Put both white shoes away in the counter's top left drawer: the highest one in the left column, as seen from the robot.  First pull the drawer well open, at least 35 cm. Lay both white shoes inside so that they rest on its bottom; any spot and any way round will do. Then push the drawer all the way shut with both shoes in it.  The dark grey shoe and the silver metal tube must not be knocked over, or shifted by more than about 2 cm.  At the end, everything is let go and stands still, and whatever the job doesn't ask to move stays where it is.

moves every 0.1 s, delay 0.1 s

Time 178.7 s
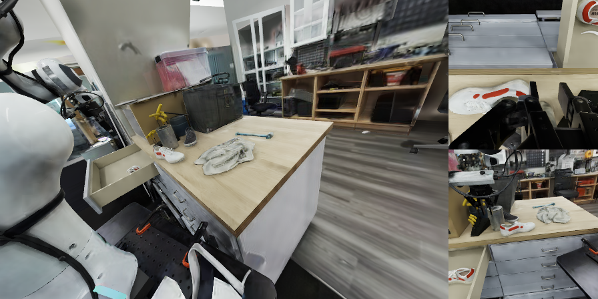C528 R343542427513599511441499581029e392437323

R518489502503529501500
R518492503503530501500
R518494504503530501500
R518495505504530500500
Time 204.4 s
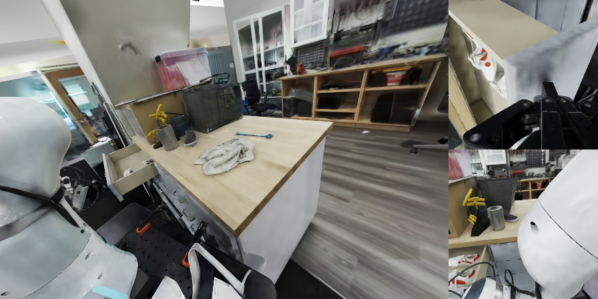C528 R292618422527556578453579459000e339501315

R531503535503497498500
R533503536503497498500
R530504534503497498500
R531504535503497498500
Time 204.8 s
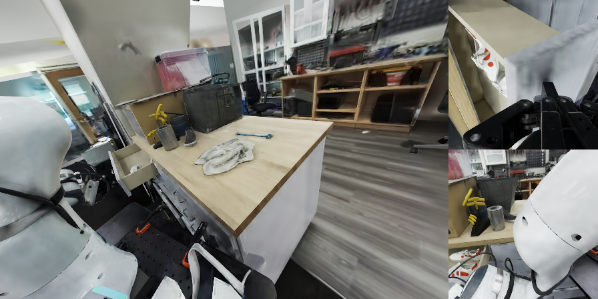C528 R301618430529554579455580461000e340501318

R532504536503497497500
R528505533502496498500
R530505534502496498500
R531505536502496498500
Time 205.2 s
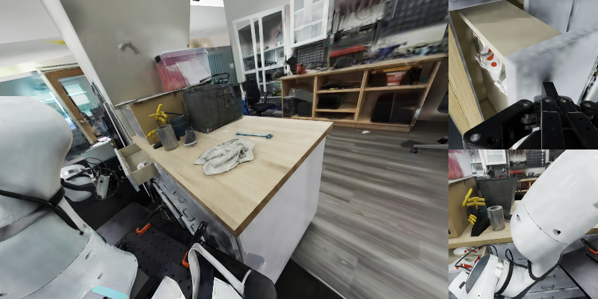C528 R310618438531552579457582463000e342502321

R528505533502496498500
R529505535503496497500
R530505536503496497500
R526506533503496498500e514514521
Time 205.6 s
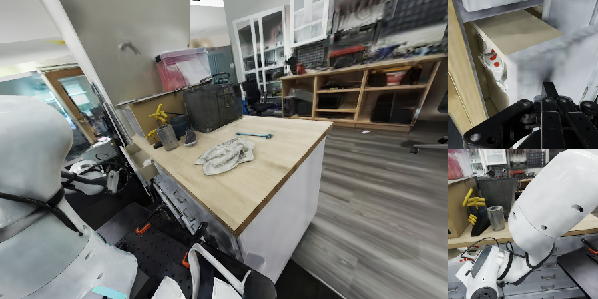C528 R320617447533550580459584465000e345503325

R527507535503496498500e516515523
R528508537502496498500
R522509533502496498500
R523509534502496498500
